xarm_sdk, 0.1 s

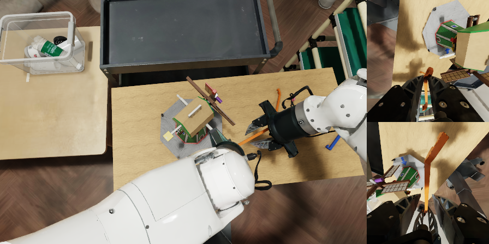R 395 -166 287, -9 47 -88, -89 -44 -14, 25. L 370 -113 282, 32 -31 -89, 89 43 17, 7. Camera 308 22 861, 24 -1 -97, -4 -100 0
right.set_servo_cartesian([395.5, -166.1, 287.1, -170.9, 27.3, -59.7])
right.set_gripper_position(289)
left.set_servo_cartesian([369.8, -113.4, 282.0, 169.5, 24.7, 111.7])
left.set_gripper_position(76)

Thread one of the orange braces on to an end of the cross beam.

right.set_servo_cartesian([395.9, -170.4, 294.9, -170.9, 27.3, -59.7])
right.set_gripper_position(293)
left.set_servo_cartesian([369.5, -113.2, 281.9, 169.7, 24.6, 111.8])
left.set_gripper_position(0)
